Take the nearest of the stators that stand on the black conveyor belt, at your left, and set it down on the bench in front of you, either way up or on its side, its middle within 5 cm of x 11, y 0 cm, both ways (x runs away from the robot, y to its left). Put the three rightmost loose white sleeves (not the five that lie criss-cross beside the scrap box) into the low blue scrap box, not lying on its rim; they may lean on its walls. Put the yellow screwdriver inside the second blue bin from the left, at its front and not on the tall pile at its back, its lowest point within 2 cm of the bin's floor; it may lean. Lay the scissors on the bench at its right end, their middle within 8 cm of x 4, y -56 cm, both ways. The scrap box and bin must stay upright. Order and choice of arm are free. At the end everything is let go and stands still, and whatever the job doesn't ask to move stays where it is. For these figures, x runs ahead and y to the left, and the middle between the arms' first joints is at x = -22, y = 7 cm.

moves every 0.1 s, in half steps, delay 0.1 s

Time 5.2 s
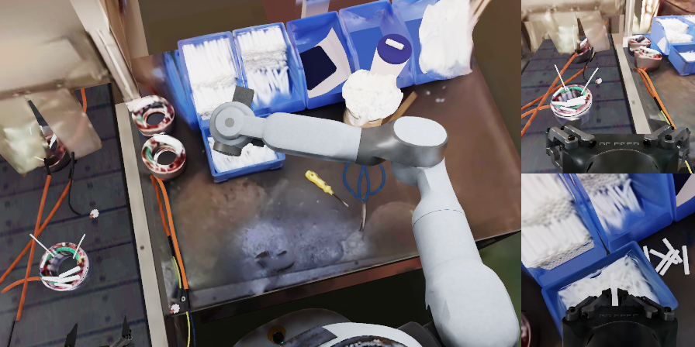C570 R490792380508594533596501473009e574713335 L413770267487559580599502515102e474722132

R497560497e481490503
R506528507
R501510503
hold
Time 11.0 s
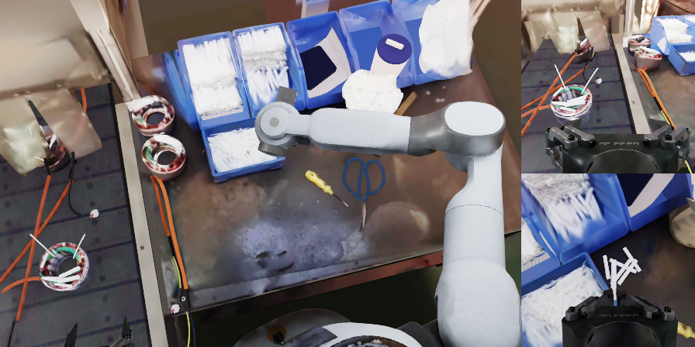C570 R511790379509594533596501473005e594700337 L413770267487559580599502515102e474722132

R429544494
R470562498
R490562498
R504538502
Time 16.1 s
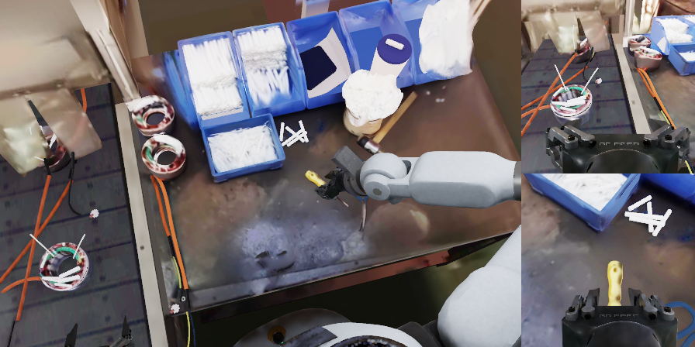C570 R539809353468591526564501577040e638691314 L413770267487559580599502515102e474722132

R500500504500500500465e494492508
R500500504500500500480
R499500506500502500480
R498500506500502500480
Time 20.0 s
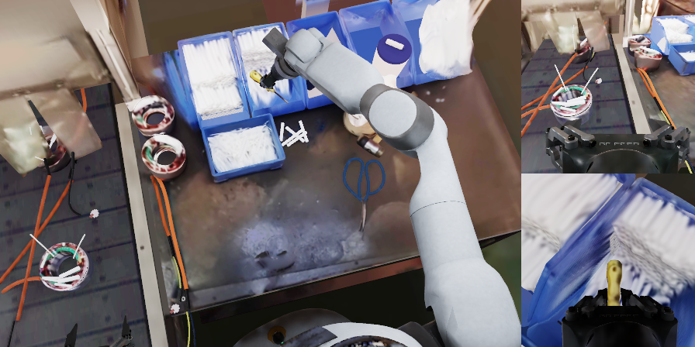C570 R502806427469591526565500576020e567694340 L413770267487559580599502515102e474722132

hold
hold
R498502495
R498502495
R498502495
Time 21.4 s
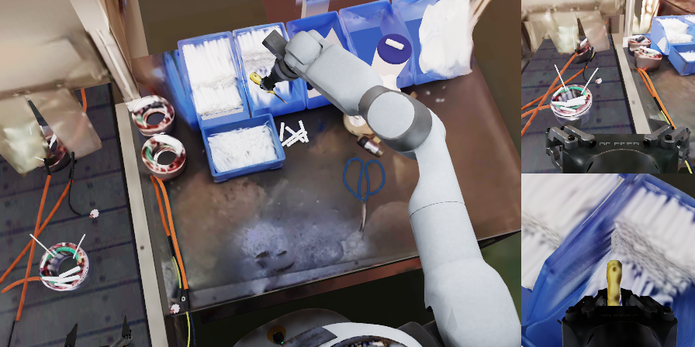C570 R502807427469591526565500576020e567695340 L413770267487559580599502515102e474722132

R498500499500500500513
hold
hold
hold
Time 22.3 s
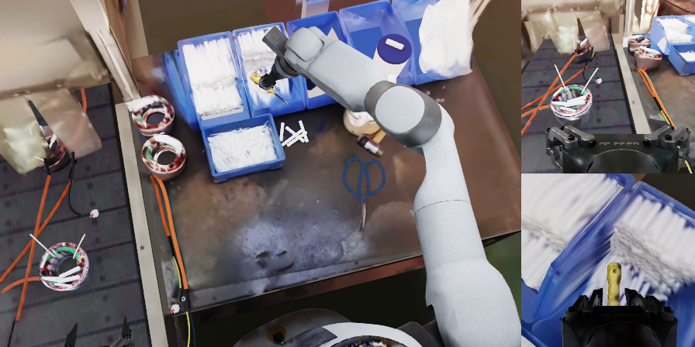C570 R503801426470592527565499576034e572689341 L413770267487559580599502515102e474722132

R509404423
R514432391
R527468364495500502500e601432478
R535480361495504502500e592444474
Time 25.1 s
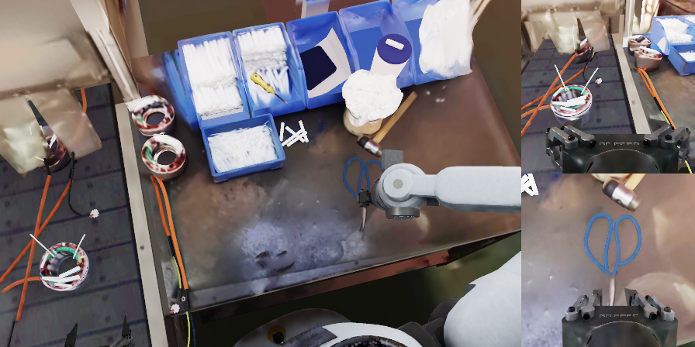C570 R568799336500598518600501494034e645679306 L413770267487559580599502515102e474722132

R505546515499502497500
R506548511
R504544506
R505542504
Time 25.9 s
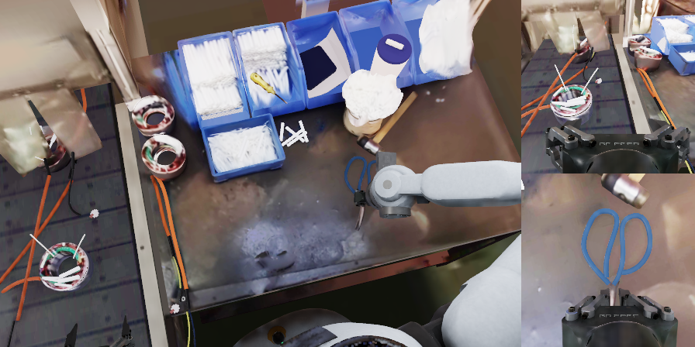C570 R568811340500598517600501493014e640682312 L413770267487559580599502515102e474722132

R500500500500500500486
R500500500500500500486
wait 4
R500476500
R500452500
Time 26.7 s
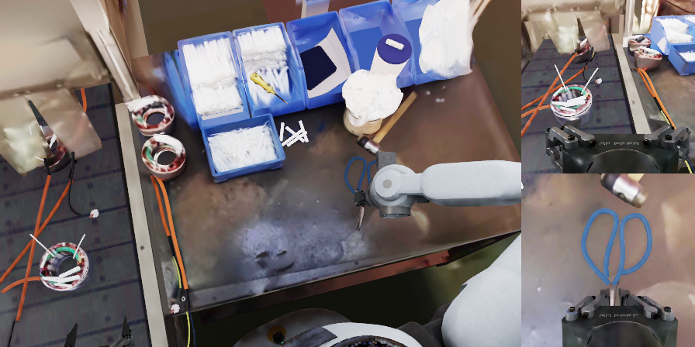C570 R568810340501599517600500493014e641682311 L413770267487559580599502515102e474722132

R524428506
R551416507
R591448515
R613482520
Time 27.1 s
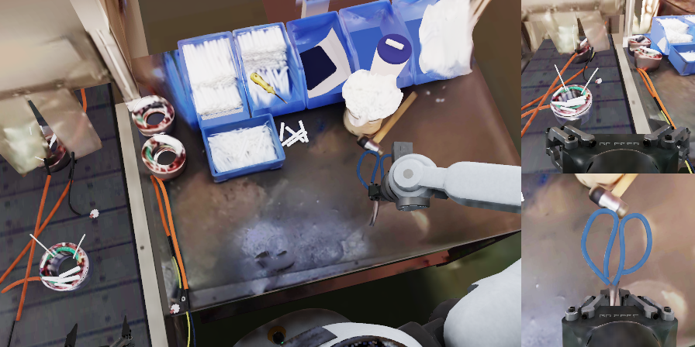C570 R576798340501599516600500494014e650680298 L413770267487559580599502515102e474722132

R634502518
R634502518
R633502519e523490410
R635502520e514474430
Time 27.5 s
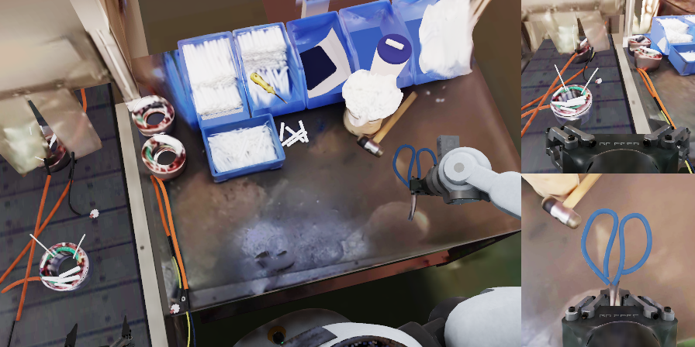C570 R601797344500599517600501495014e660683274 L413770267487559580599502515102e474722132

R643504517
R643504515
R636508517
R638512513
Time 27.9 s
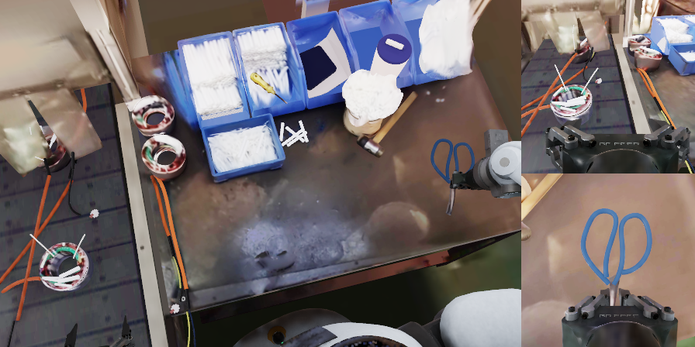C570 R626797347499598518600502494014e662677264 L413770267487559580599502515102e474722132

R594540505
R549566501
R508564497
R506548496e493500538
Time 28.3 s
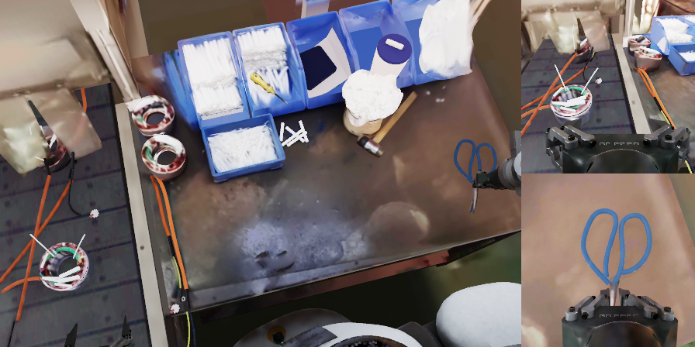C570 R641806349500598518600501493014e661672269 L413770267487559580599502515102e474722132

R505524498e494494524
R502510496
hold
hold
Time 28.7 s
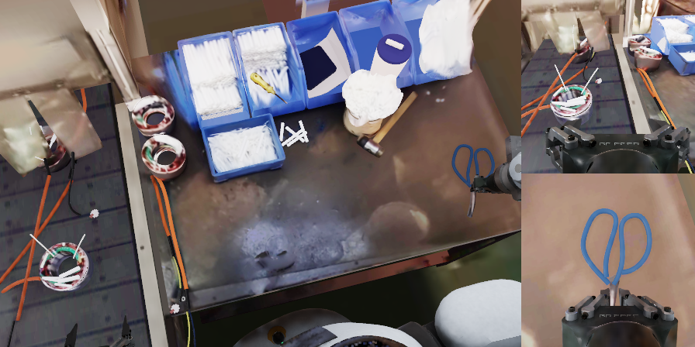C570 R642810348501599517600500493014e660672273 L413770267487559580599502515102e474722132

hold
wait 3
R500500500500500500524 L493502510497492497460
R500500500500500500524 L488504519495484496460
R499482497500500500540 L485500539492474492461e433510510
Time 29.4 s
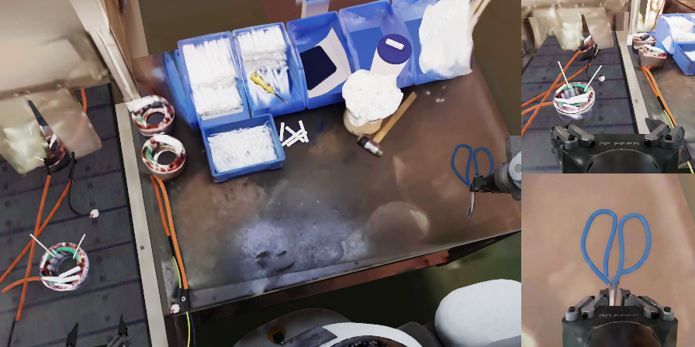C570 R642810349501599517600501493023e660672273 L412771268484561578598501520083e471723133

R499466493500500500540 L479504550490466487480e354466501
R498436488503500499540 L479508554488464488492
R497416486500500500540e500448454 L475516553484460487500e310482558
R495406485500500500531e495436456 L476514557482458486500e329524597
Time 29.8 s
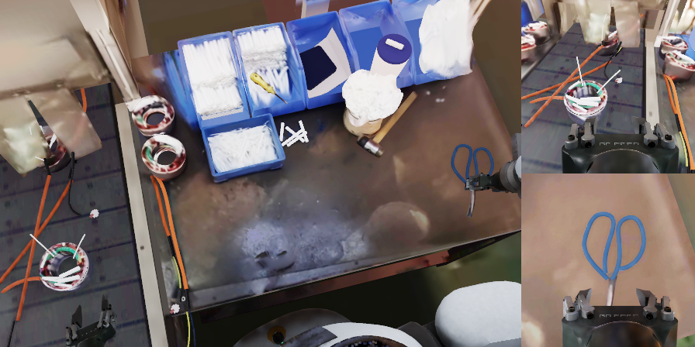C570 R642801347501599517600500493076e660668267 L406771277471566569590495543054e449722138

R497408481501498498519 L471512559482456486500e353556631
R499428482500498500507 L466514559480454485500e372566652
R498448488e485444489 L463512561482454486500e388558666
R499476491 L462510560483454489500e409544668
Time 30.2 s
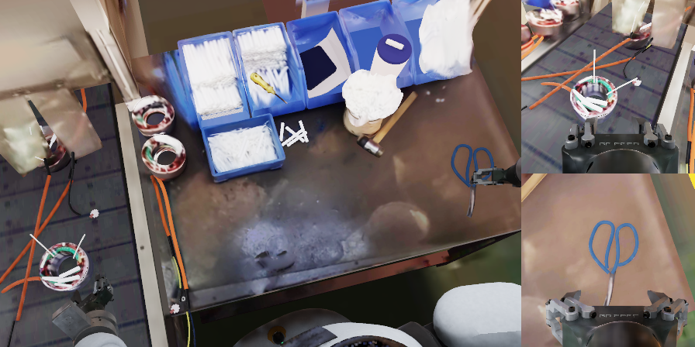C570 R641785345500598518600501493101e659657261 L401774287461577551573492568054e423729159

R501492494 L464508559485458489500
R498500495e491476516 L466510555486460487500
Re487468521 L457508551487458490500
R501502494 L445510542484456491500e400336638
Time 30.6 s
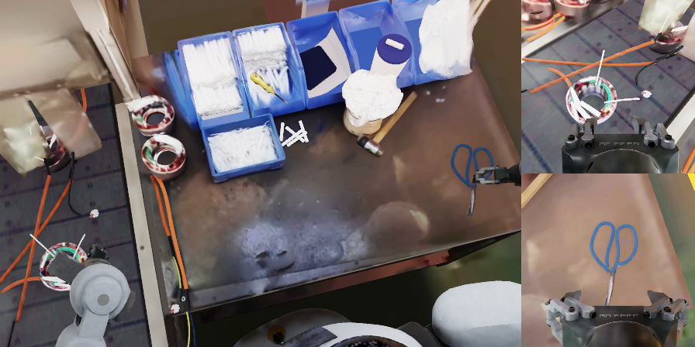C570 R641783344500598518600501493101e657652262 L398775299458585532550492586054e402724191

R500502496 L446512545482452490500e432350645
Re489476517 L442504539485456494500e460384620
Re484470523 L445500531489462495500e478414597
R502500494 L460496518494480499500
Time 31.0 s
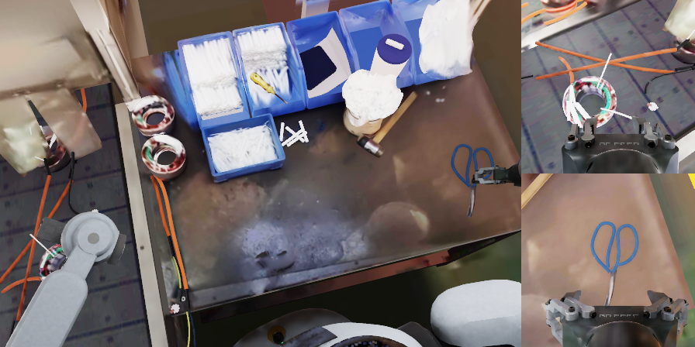C570 R641783344500598518600501493101e656648265 L392778307459590513526498597054e390702212

R502500494 L486502503
hold
hold
hold
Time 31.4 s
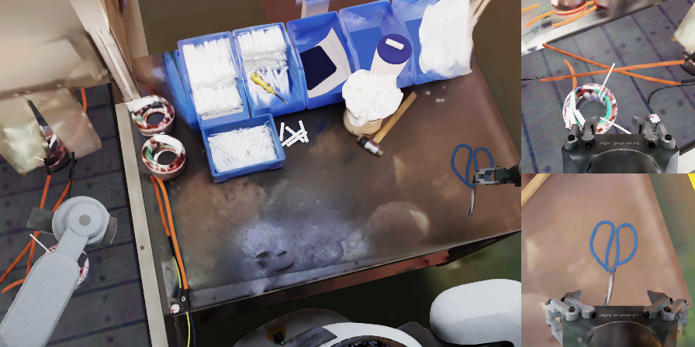C570 R641783344500598517600501493101e655646266 L389777308458590509521500598054e389698217

hold
L492522499499502497500
L485544500499504493500
L476570494497504488500
L467580495495502485500
L466576494495500491500
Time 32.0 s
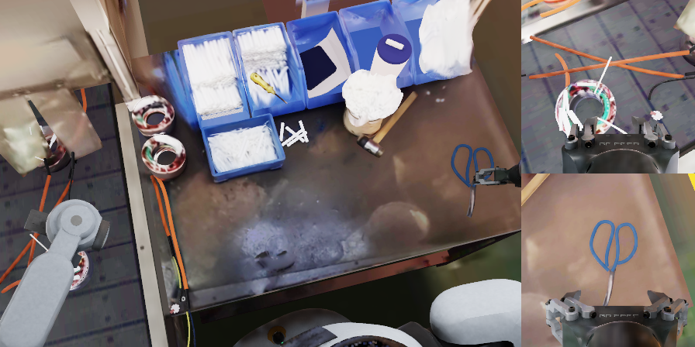C570 R641783344500598517600501493101e654646266 L387787309465593510524499597054e390699216

L468564497
L482548501
L485536500
L490526502
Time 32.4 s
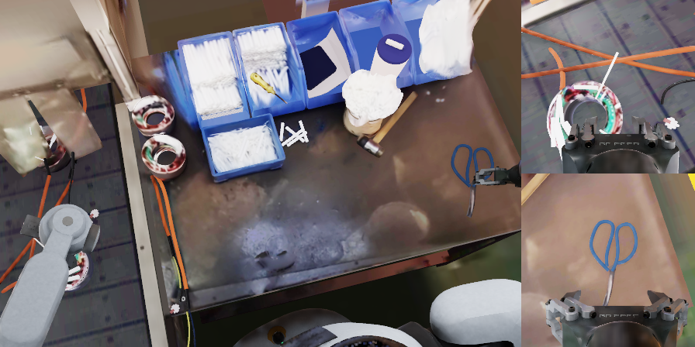C570 R641783344500598517600501493101e654646266 L382799309467594508524500597054e390702217

L491524501
L491522501e499496506
L491524501e499496506
L490522502
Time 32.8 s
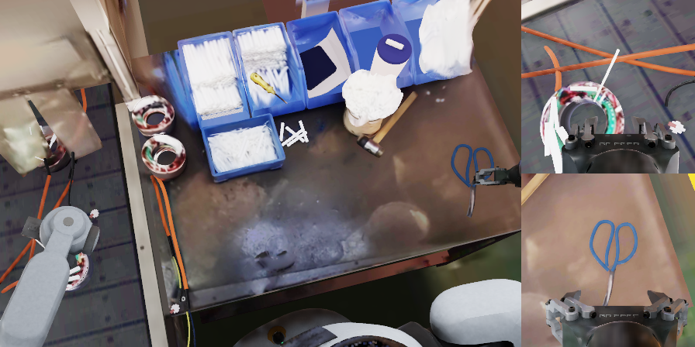C570 R641783344500599517600501493101e654646266 L380803309467594508524500597054e391703218

L490522502
L491522501
L492524499
L496514500500500500460
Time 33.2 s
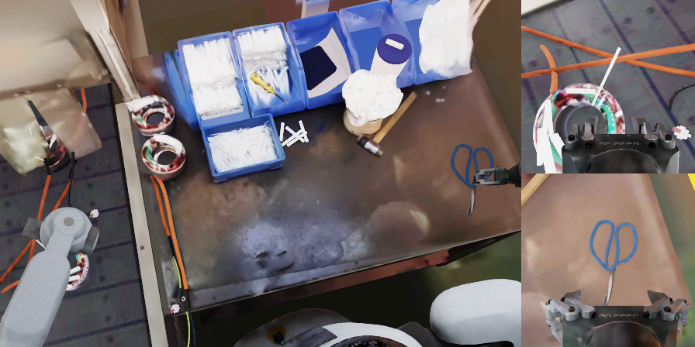C570 R641783344500599517600501493101e654646266 L379807310467594508524500597054e391703220

L498506499500500500460
L500500500500500500460
L501500503503500499470
L501500503503500499470
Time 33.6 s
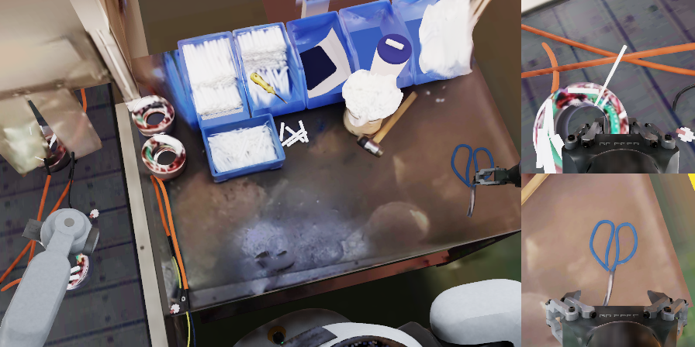C570 R641783344500599517600501493101e654646266 L378809309467594508524500597031e391704220

L501500503500500500470
hold
hold
hold
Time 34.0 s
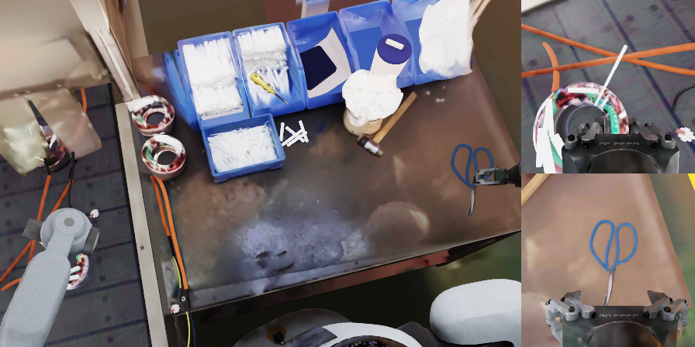C570 R641783344500599517600501493101e654646266 L378809310467594507523501597030e391704220

hold
L501484503
L501468503
L507432503502504501490
L509400508504506502490
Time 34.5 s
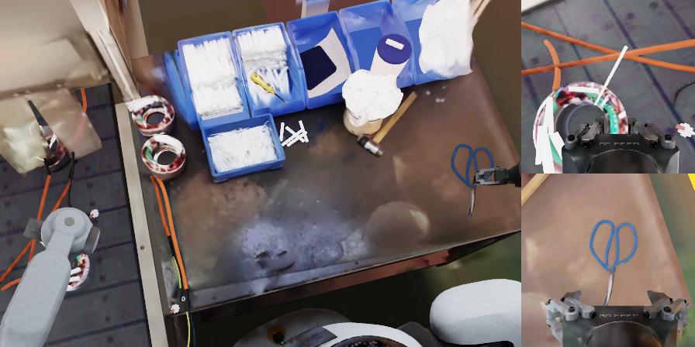C570 R641783344500599517600501493101e654646266 L380806308468595506524502597030e391703219

L558418516506528501490
L606452521506550501490
L641482510503558499490
L641486506503558499490
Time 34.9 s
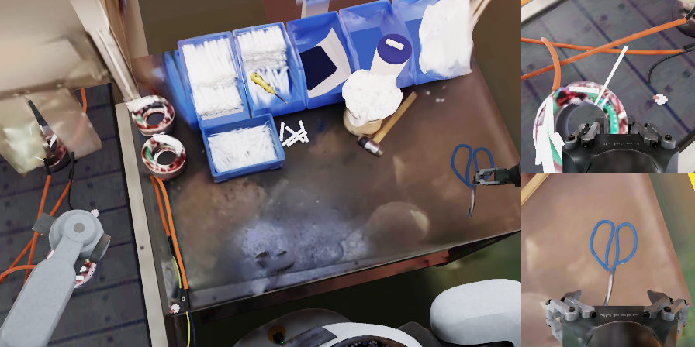C570 R641783344500599517600501493101e654646266 L393796309470594514546501589030e390699215

L635484505503556499490
L635484505502556501490e505518504
L637484506504556502490e507524509
L640482507505556498490
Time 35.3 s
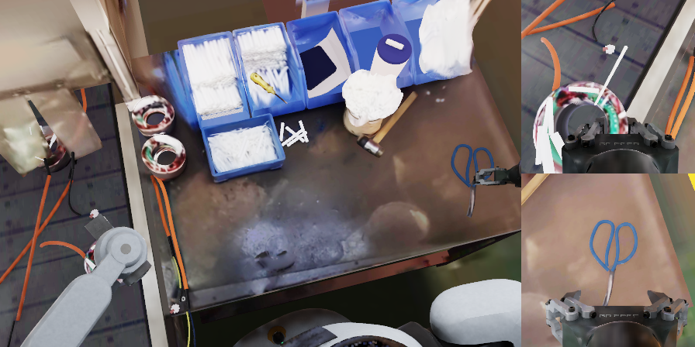C570 R641783344500599517600501493101e654646266 L420796308478595524577501564030e390701216

L637480506505556498490
L635486499503556499490
L637488495503558499490
L637486495504558500490
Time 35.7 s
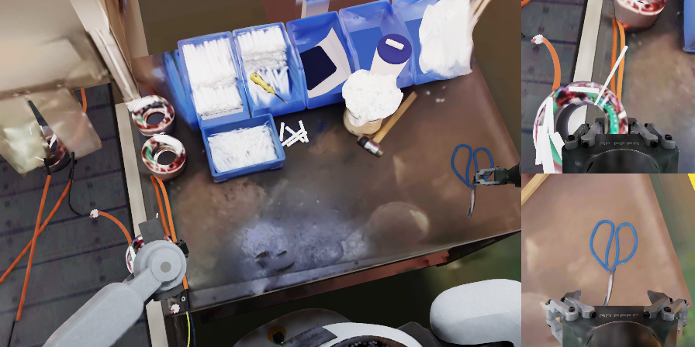C570 R641783344500599517600501493101e654646266 L447795307491595530596500529030e392705222

L633486493504556500490
L637486491504556500490
L635488490504556500490
L635488488504556500490
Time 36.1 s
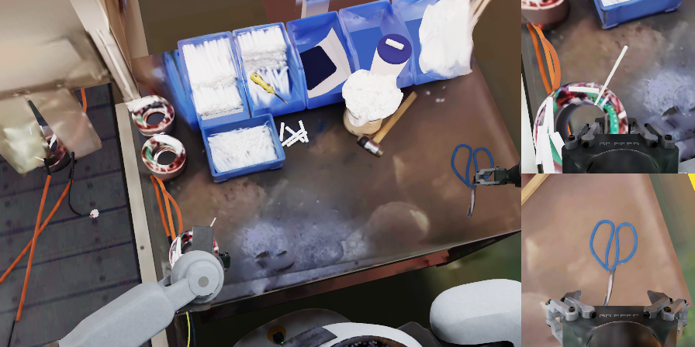C570 R641783344500599517600501493101e654646266 L474795304504595532599500489030e396709233

L634488487503556499490e535496591
L634488487503556499490e542480605
L623494491504554500490
L612500493504550500490
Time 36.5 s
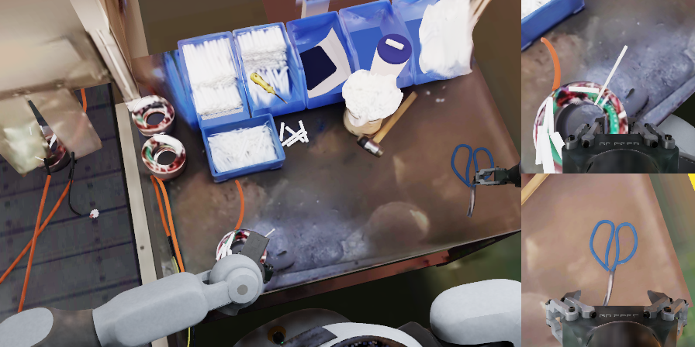C570 R641783344500599517600501493101e654646266 L498795300516595528589499455030e403710249

L571524497504532500490e546462580
L534548508504514502490e534486547
L502552512
L503536512
